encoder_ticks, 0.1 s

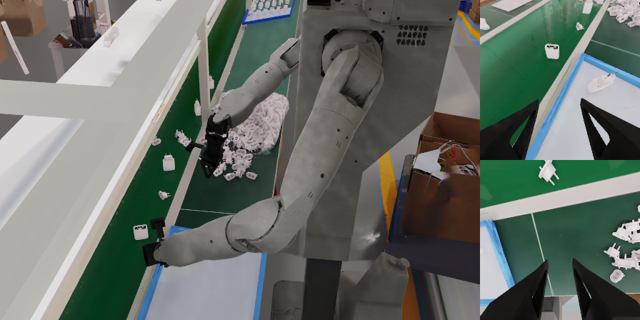R joints -29 -50 69 99 -118 -23 -57, 453 -192 124, 17 7 -98, -17 -98 -10, 41. L joints 35 52 -77 -74 41 -3 26, 547 225 99, 35 -67 -65, -89 -46 -1, 69. Torso joints -115. Base. Head 0 60. Camera 135 1456 1328, 10 -82 -56, -99 -12 0
1713,1475,2838,3179,706,1784,1401,41,2444,2640,1170,1201,2512,2015,2345,69,-115,0,0,2048,2048,2731

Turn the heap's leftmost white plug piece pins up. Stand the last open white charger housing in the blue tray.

1702,1452,2861,3169,677,1801,1401,47,2460,2614,1166,1214,2502,2030,2352,70,-115,0,0,2048,2048,2731
